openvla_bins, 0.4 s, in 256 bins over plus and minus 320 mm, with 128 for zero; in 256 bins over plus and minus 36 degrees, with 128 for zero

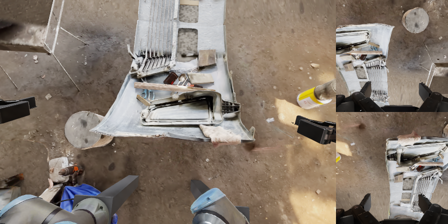R 335 20 403, 2 -26 97, -100 -6 1, 87. L -342 -27 397, 5 -27 96, -100 -8 3, 88. Camera 1715, 0 -21 -98

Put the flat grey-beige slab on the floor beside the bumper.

133 119 130 122 127 113 254 128 128 128 128 128 128 255
